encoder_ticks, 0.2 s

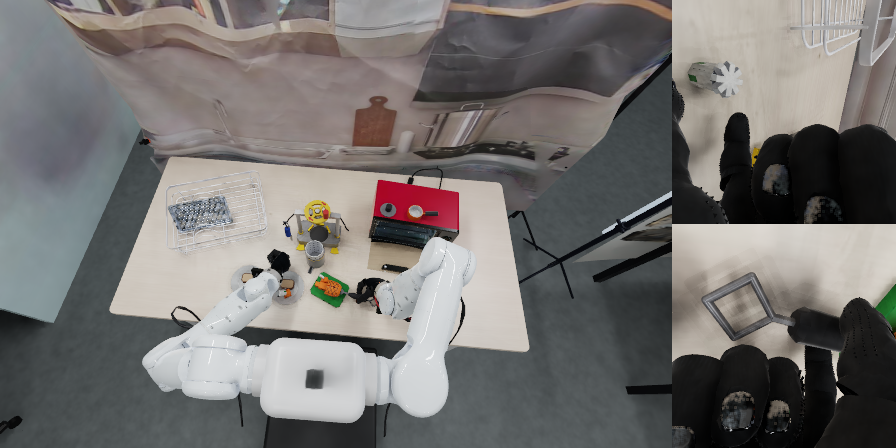R joints 10 -73 -82 -111 66 -2 -44, 312 -114 27, -32 76 -57, -74 17 65, 17, tips 0 -140 190, 5 -167 184, -4 -127 90, 6 -125 86, 10 -127 69. L joints 89 -45 -50 -105 120 -5 -20, 421 221 41, 26 49 -83, 89 -46 1, 36, tips -31 135 191, -25 177 184, -11 134 94, -1 132 79, 10 126 67. Camera -47 -36 1305, 46 2 -89, 7 -100 1
2159,1219,1113,786,2804,2023,1542,17,0,-140,190,5,-167,184,-4,-127,90,6,-125,86,10,-127,69,3060,1531,1482,856,3413,1995,1825,36,-31,135,191,-25,177,184,-11,134,94,-1,132,79,10,126,67

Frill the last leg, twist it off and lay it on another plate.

2159,1219,1113,786,2804,2023,1542,0,0,-140,190,5,-168,184,-4,-127,90,6,-125,86,10,-126,69,3051,1534,1487,863,3419,1985,1827,39,-31,135,191,-25,176,184,-11,134,94,-1,132,79,10,126,67
